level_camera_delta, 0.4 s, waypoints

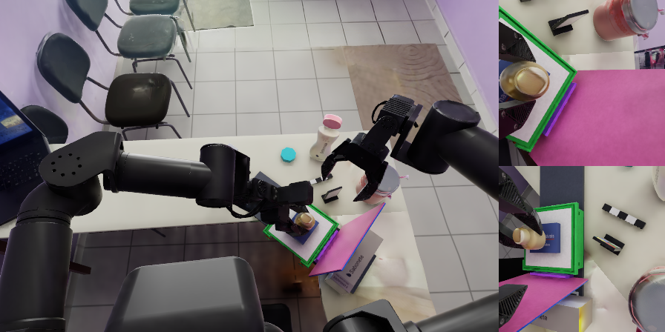R 230 707 288, -22 94 -27, 77 0 -63, 84. L 152 820 236, 64 77 -6, -10 1 -99, 46. Camera 919, 0 89 45, 100 0 0

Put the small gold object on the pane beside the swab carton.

R500500500500500500501 L502508498500500500455
